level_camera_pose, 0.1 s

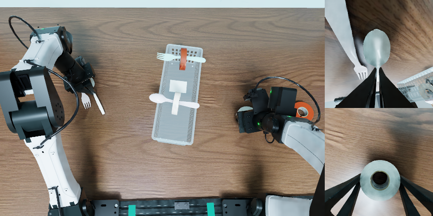R 290 774 245, -11 91 41, 98 3 20, 73. L -245 768 338, 31 93 -20, 87 -19 45, 6. Camera 792, 0 94 34, 100 0 0
R572693311489591541598503520073 L439692334531593480587481545006

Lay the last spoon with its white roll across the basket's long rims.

R567672313478582553595506531050 L447681331536590478581481555000
